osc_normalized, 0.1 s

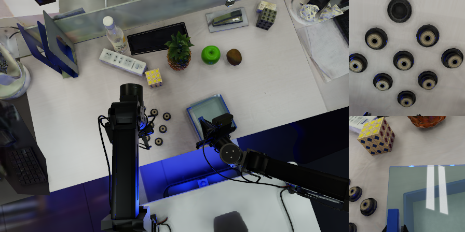R 323 3 105, 84 32 -44, 13 -90 -41, 9. L 370 215 143, -2 1 -100, 99 11 -1, 31. Camera 274 132 882, 13 -4 -99, -26 -96 1

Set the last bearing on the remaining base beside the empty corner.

[-0.002, 0.026, -0.056, -0.110, -0.016, 0.008, 1.00, 0.000, 0.000, 0.000, 0.000, 0.000, 0.000, 0.28]
